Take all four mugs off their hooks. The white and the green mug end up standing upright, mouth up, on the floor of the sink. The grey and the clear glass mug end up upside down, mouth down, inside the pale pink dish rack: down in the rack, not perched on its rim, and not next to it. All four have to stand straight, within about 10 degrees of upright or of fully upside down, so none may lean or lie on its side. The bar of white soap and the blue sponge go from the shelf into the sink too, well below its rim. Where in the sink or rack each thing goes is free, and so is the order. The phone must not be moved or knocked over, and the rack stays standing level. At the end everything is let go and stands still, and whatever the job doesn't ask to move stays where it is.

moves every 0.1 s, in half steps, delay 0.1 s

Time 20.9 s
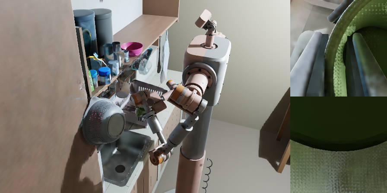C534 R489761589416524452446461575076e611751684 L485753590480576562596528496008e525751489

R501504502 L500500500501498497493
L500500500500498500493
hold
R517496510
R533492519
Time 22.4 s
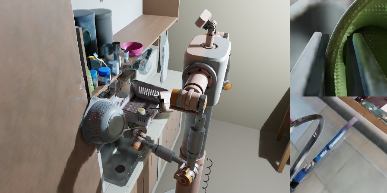C534 R504749598408477467491433574079e647749651 L469790569467559574592503539008e556752462

R492466501515532537500 L440606459492456486493
R489464500514534535500e461490414 L436602463487458484493e513506592
R489460500515536533500e452492429 L431598468483464479493e480508601
R490458497515538531500 L426598472479468474493
R491454499518540529500 L422594473477474470493
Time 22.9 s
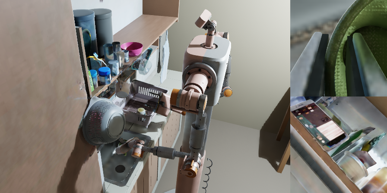C534 R502739597415449489536426557079e640746626 L453818558453572550571496571008e559752479

R491454499518540527500e442494459 L421592476476478467493
R492450501516542524500e442496469 L421586480478482466493
R494450502515544522500 L426580482480486467493
R499448503516546519500 L451572492488492481493e405476549
R501448502515546516500 L479572502496498495493e449482534
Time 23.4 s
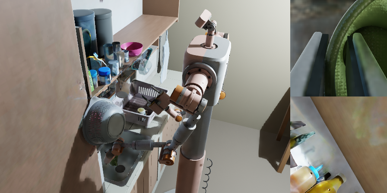C534 R501726599429431511570431519079e625745616 L435840552469591528555494583008e532751498

R506448504514544514500 L497556503
R510448504513546512500 L505540502
R514448507513548510500 L504528500
R516448508510546509500 L496516501
R516460507507534506500 L502510499
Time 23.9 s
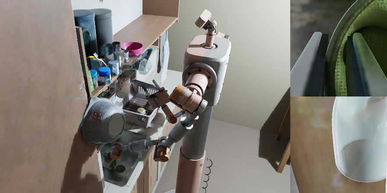C534 R503712602446421530575439475079e611748622 L433851554469591528554493584008e525748502

R512472504504522505500
R507488501503510501500 L504504499
L504504499e504498509
hold
hold
